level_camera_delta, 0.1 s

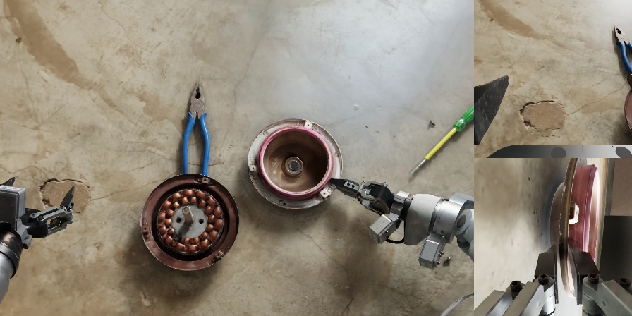R 197 1152 330, -84 34 43, -30 -94 15, 12. L -321 953 274, 13 58 80, 99 -1 -15, 101. Camera 1181, 0 95 32, 100 0 0

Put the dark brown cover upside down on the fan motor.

R499501501500500500488
